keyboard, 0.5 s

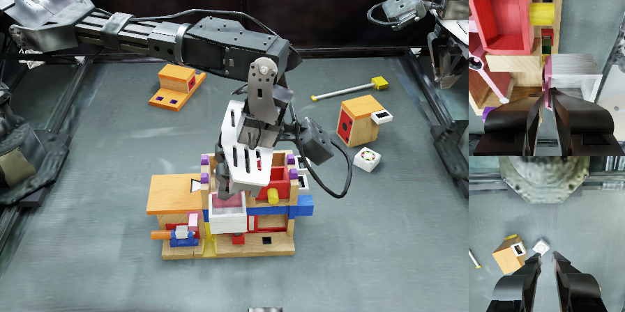R 323 376 557, 0 100 0, -2 0 -100, 11. L -30 443 387, -25 97 -1, 4 0 -100, 3. Camera 586, -2 70 72, 100 3 0

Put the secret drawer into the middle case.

R> x1 L> f1 w10 x3
